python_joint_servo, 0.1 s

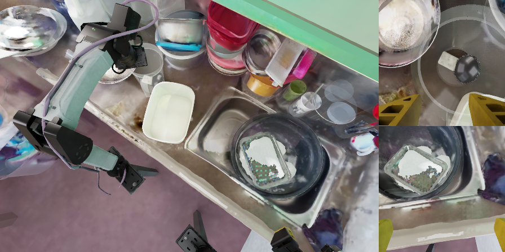R joints -41 61 63 -58 -25 -33, 244 -344 244, 66 0 -75, 0 -100 0, 94. L joints 23 95 93 -64 -15 -27, 337 417 229, 25 39 -88, 81 -59 -3, 44. Camera 179 -7 776, 20 19 -96, 67 -74 -1
right.servo_j([-0.707, 1.070, 1.108, -1.016, -0.444, -0.568])
right.gripper.move(0.094)
left.servo_j([0.400, 1.657, 1.623, -1.124, -0.261, -0.475])
left.gripper.move(0.044)

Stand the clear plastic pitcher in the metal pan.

left.servo_j([0.369, 1.590, 1.519, -1.054, -0.495, -0.794])
left.gripper.move(0.045)
